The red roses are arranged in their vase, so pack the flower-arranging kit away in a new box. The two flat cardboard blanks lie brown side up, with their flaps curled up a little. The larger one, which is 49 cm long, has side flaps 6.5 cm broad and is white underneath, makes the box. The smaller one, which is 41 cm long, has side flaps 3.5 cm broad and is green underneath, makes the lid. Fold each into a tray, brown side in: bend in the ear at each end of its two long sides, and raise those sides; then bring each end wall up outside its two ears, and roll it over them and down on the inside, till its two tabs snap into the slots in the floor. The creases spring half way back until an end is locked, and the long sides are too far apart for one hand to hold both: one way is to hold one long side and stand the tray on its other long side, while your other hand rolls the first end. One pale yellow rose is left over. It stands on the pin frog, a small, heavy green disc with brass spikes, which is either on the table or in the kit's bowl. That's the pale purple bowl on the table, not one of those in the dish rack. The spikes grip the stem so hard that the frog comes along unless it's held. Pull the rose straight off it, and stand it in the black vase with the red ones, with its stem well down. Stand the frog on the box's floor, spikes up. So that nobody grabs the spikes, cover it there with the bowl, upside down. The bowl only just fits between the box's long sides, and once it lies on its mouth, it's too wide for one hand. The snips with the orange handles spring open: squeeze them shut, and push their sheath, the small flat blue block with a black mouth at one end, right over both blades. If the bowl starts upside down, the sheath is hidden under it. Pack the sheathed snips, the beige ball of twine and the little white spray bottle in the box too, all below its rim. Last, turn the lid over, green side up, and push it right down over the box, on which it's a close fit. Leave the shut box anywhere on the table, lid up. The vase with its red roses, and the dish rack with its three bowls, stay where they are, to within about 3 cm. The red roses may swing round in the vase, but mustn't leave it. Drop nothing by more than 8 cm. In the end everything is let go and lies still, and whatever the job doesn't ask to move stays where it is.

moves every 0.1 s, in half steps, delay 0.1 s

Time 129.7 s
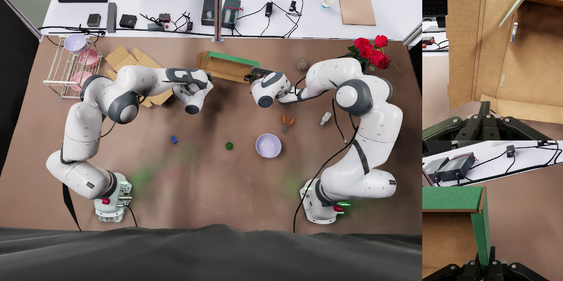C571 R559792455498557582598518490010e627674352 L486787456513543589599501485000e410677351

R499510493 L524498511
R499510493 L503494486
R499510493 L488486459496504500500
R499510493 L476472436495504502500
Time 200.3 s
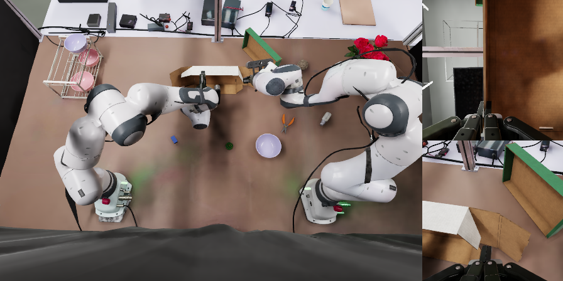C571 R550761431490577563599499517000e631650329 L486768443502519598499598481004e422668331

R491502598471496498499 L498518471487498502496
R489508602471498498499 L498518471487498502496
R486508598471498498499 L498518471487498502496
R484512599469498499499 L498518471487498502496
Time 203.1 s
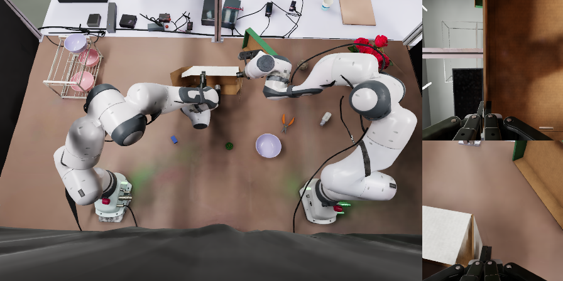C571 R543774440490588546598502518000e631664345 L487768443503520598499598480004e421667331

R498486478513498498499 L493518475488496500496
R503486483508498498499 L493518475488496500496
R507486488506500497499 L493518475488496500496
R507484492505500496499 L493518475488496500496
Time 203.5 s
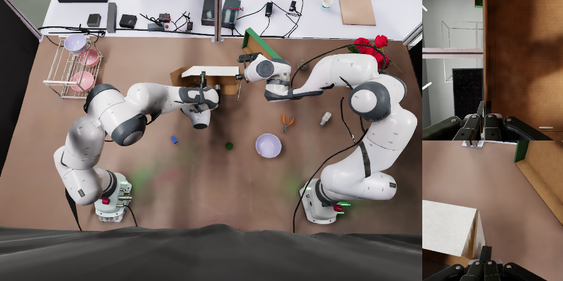C571 R542774438489586549598502518000e630663344 L487768443503520598499598480004e421667331

R507486492505500496499 L493518475488496500496
R507486492505500496499 L493518475488496500496
R506488494 L493518475488496500496
R506490494 L493518475488496500496
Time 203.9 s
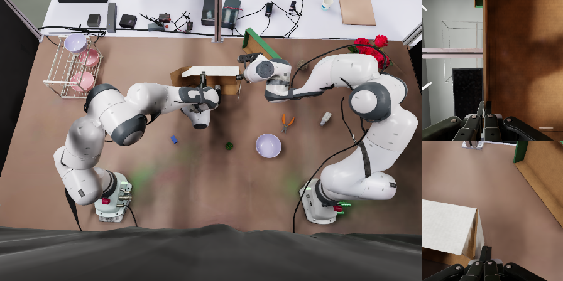C571 R542773438490586550598501518000e630662343 L487768443503520598499598480004e421667331

R504494497 L493518475488496500496
L493518475488496500496
L493518475488496500496
R499504502 L493518475488496500496
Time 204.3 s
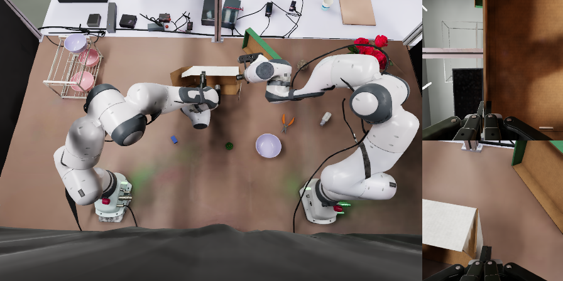C571 R543771437491585551598500518000e629660341 L487768443503520598499598480004e421667331

R499504502 L493518475488496500496
R499504502 L493518475488496500496
R499504502 L493518475488496500496
R499504502 L493518475488496500496
R497504501 L493518475488496500496
R497504501 L493518475488496500496
R497504501 L493518475488496500496
R495504493507500504499 L492518473486496501496
R494506483514500503499 L492516470484496500496
R491506472519502506514 L493516468481496501496
R491504463522502506506 L492516466481496501496
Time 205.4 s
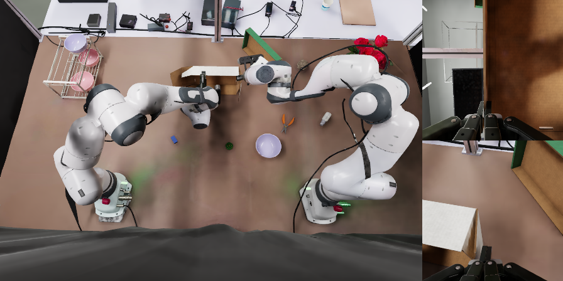C571 R542772437490583555598500518001e628660341 L487768443503520598499598480004e421667331

R498498451531502506520 L492516466481496501496
R505494438540500506509 L492516466483496502496
R494498442537500504532 L492516466484496500496
R483502449531502501519 L491518467486496501496
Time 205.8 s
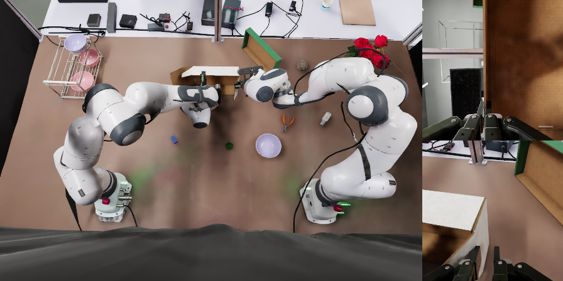C571 R540776431486572568598502518022e625658339 L487768443503522597499597478004e421667331

R464502482521502500524 L491518467486496501496
R449506508513502498511 L491518467486496501496
R454520534507502499511 L491518467486496501496
R459538553 L491518467486496501496
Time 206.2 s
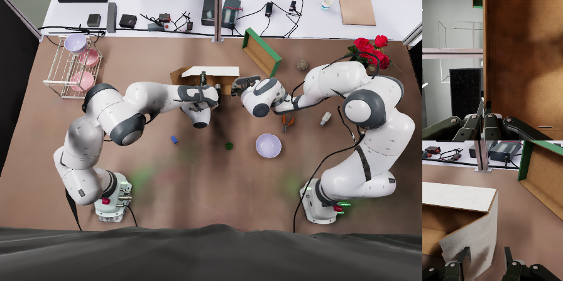C571 R536777426486565575598500518048e621658338 L487768443503522597499597478004e421666331

R471558564 L491518467486496501496
R481570567 L491518467486496501496
R488558555 L491518467486496501496
R492552551498502499490 L491518467486496501496
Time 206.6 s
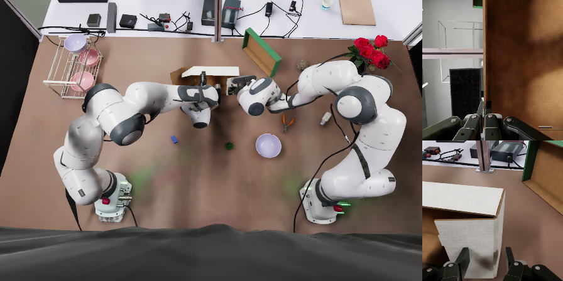C571 R533783431486564575598501518051e619664343 L487768443503522597499597478004e421666331

R494544547501500498490 L491518467486496501496
R497536546502500497492 L491518467486496501496
R500530541 L491518467486496501496
R499522538508508498492 L491518467486496501496
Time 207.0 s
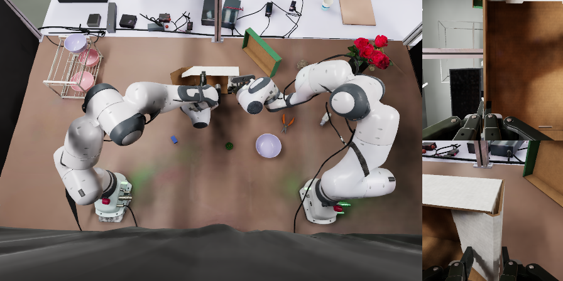C571 R533789436486565575599502517041e619670348 L487768443503522597499597478004e421666331

R498512536513516498492 L491518467486496501496
R499508534519522499485 L491518467486496501496
R500504532521526500492 L490518469486496501496
R503502531521524500489 L489516471493496501496
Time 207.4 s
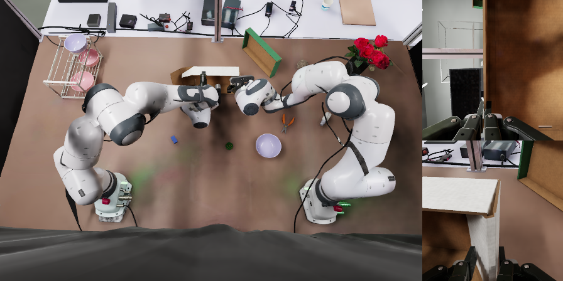C571 R533791439492560579599501510029e617673349 L487768443503523597499597477004e421666331

R507498532521522500495 L491516472497496501496
R508498530516516500500 L490516474
R507498525510510499478 L489514475506496501496
R509500521505506498478 L489514478512496500496
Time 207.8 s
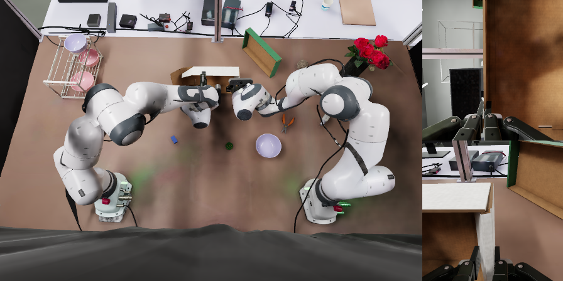C571 R534791441499553585600501501020e613675350 L487768442503522597499597478004e421667331

R508500518503504499481 L489514478511496501496
R501498514503504499490 L493512480507498499496
R501498514503504499490 L492512482
R501498514503504499490 L493512484
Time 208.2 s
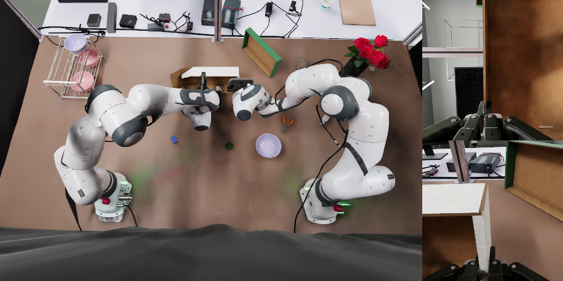C571 R535791442500552585600500499010e612675350 L487768442502518598499598482004e422668330

R501498514 L493512484
R501498514 L493512484
R499498513 L493512484
R499498511 L492510486
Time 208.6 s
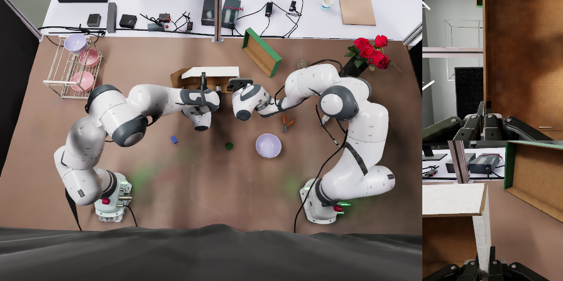C571 R535791442501552585600500499010e612675350 L487768441502518598500598482004e422668330

R501498507 L490512485
R500498504 L490512485
L491512483
L491512483
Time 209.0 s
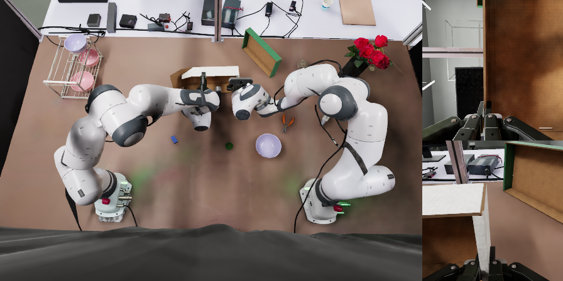C571 R535791443502551586600500498010e612676350 L487768442502517598500598483004e422668330

L491510483
L491510483
L491512483
R500500500500500496490 L491502492499500502530
R501504498501500494490 L490494501500500500530
R501508498503500490490 L490494501500500500530
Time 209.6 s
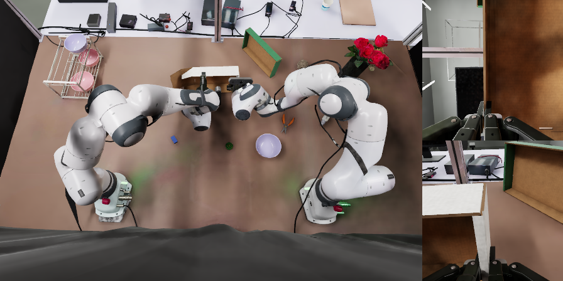C571 R535791444502551586600500498010e612676350 L487769441502518598500598482011e422668330

R500518491501500489490 L491484504503498499517
R500526484500498491490 L479466479
R501530482499498490490 L467452456505498496500
R502530480499498490490 L454444431503496495500
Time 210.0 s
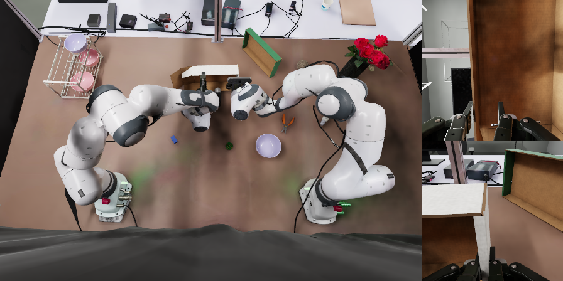C571 R535790445504548588600497497010e610677350 L487772441502520598499598480034e422668331

R503530483496498491490 L453442432503496495500
R504528484496498491490 L452440439496488486500
R506528485495498493490 L454440451490480476500
R507526483494498494490 L456440468485470469500
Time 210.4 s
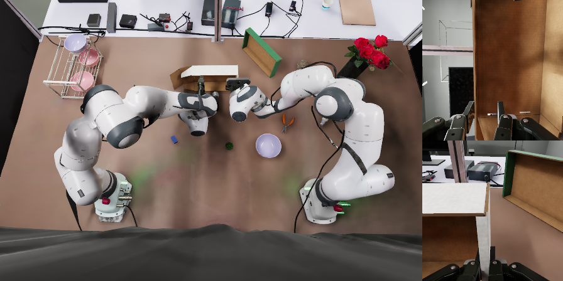C571 R534790445505547588600495497010e609678350 L484771433503523597503597477034e420664328

R507526483494498494490 L463444479478466465500
R507524483496498495490 L467450486477466464500
R506520485496498495490 L472454493475466463500
R505516487 L474456497475464463500
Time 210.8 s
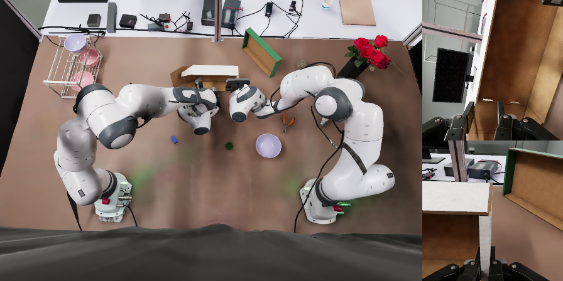C571 R534792445505547588600494497010e609678351 L482769430495534594522592468034e417660327

R507516488 L477460496475464463500
R505516487 L480462495474464465500
R505516487 L481462494474466465500
R507516488 L481464494474466465500
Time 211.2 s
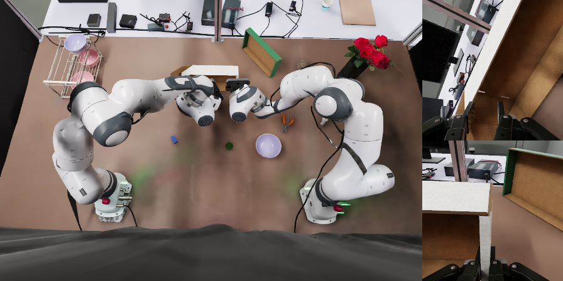C571 R534792445505547588600493497010e609678351 L481769430488549586544580460034e413658328

R505516487 L479462493473468466500
R505516487 L479462493473468466500
R505516487 L480462491472468468500
R505516487 L481464489472468468500
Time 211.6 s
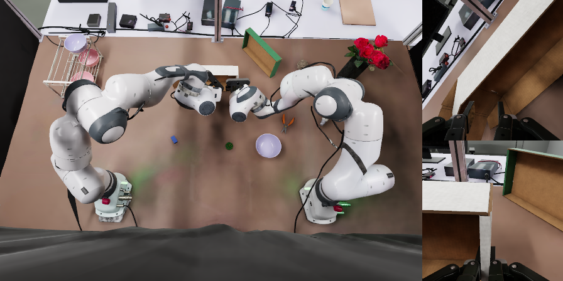C571 R534792445505547588600493497010e609678351 L480769430486564576565564458034e410657329

R507516488 L481464489472470468500
R505516487 L480464487470470472500
R505516487 L477466485469470473500
R505516487 L476464482466470474500
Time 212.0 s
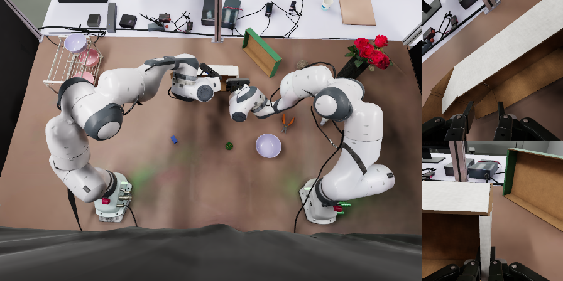C571 R534792445505547588600493497010e609678351 L480769429488577563581544462034e406655331

R507516488 L477464480466470474500
R507516488 L474464476465472476500
R505516487 L473466475464472478500
R505516487 L470466472463474477495
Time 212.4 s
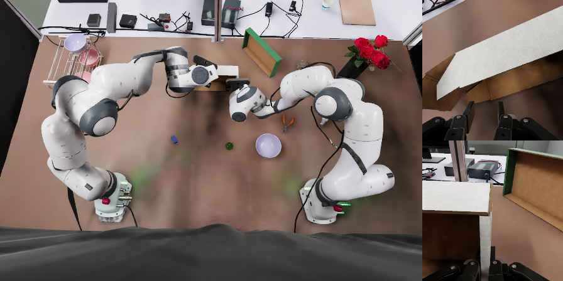C571 R534792445505547588600493497010e609678351 L478768428492588547592525470034e402655333

R505516487 L467466468462474478495
R505516487 L460464461462474478492
R507516488 L455462454461474480500
R505516487 L437458440470480481490
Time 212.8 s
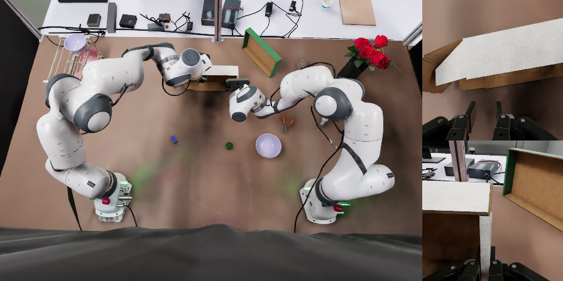C571 R534792445505547588600493497010e609678351 L475767427499595530598507481028e398653334

R505516487 L420454426478488483493
R505516487 L417454419485494485493
R507516488 L407452411505502487494
R505516487 L407454409522508489494
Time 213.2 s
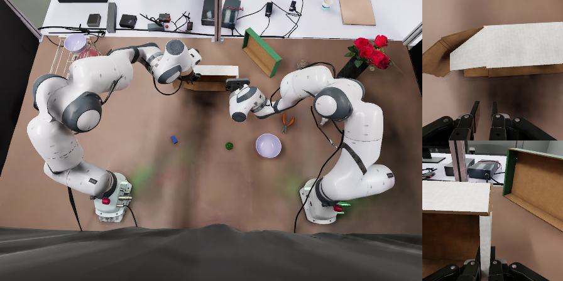C571 R534792445505547588600493497010e609678351 L468765424508597521599494489019e391649331

R505516487 L422462415522508494494
R507516488 L428472423529510498500
R507516488 L434478442538510501500
R505516487 L449488464541506500493
